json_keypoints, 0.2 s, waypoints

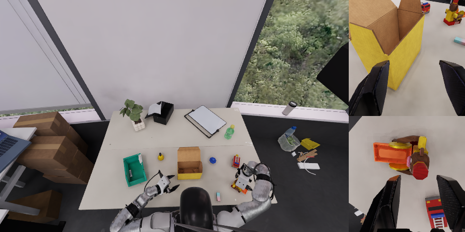R 240 -310 110, -5 2 -100, 57 82 -1, 39. L 214 80 135, 49 -80 -34, -85 -52 2, 55. Camera -57 70 1039, 65 3 -76, 3 -100 -1
{"right": {"points": [245.2, -312.5, 230.1, 223.0, -334.5, 110.5, 256.6, -285.9, 109.9]}, "left": {"points": [155.2, 176.0, 175.8, 182.1, 60.0, 135.6, 245.6, 99.1, 134.4]}}

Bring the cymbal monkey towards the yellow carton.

{"right": {"points": [244.2, -311.6, 215.2, 225.7, -329.9, 95.4, 253.8, -288.7, 95.1]}, "left": {"points": [154.9, 176.0, 175.3, 181.5, 59.8, 135.4, 245.7, 99.3, 134.2]}}
